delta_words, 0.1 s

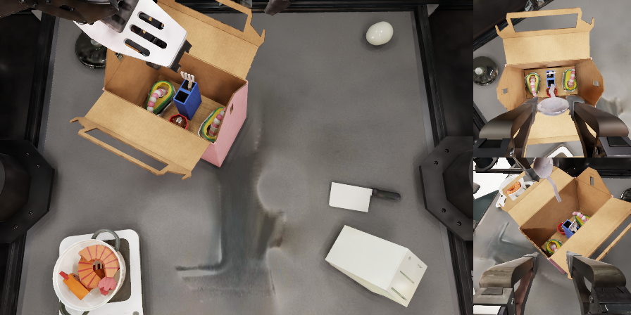R 37 399 321, -62 65 -43, -35 27 90, 29. L -111 403 248, 17 95 27, 85 -1 -53, 35. Camera 698, -1 97 24, 100 1 0

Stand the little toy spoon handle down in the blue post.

R right 2 down 1 away 10 tipnear 5 cw 10 tipright 1 open 1 L right 3 down 25 away 8 tipnear 10 ccw 3 tipleft 6 close 35
